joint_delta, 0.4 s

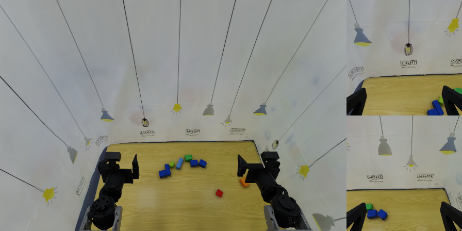R joints 30 -4 -3 126 -5 -27 1, 453 -243 401, 94 2 -35, 1 -100 -2, 89. L joints -30 4 2 -126 4 25 0, 452 245 399, 94 -1 -34, -1 -100 -1, 89. Torso joints -30. Base. Camera 157 60 1004, 64 -1 -77, 0 -100 1

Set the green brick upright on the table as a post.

R500500500500500500500499 B518509500
